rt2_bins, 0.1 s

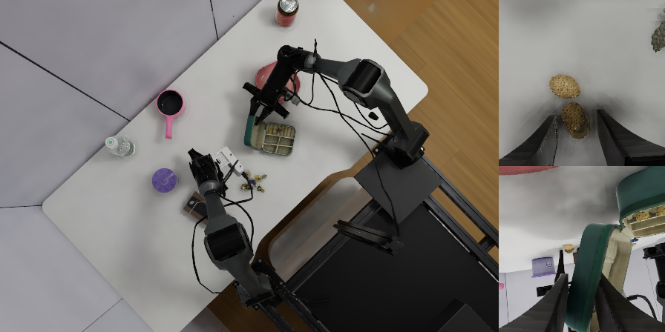R 366 -43 75, -20 82 -54, -98 -13 17, 23. L 349 171 15, 0 0 -100, -100 4 0, 36. Camera 216 134 1436, 4 -5 -100, -69 -72 0

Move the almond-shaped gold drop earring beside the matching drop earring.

0 128 128 128 128 128 128 204 128 128 128 128 128 128 167
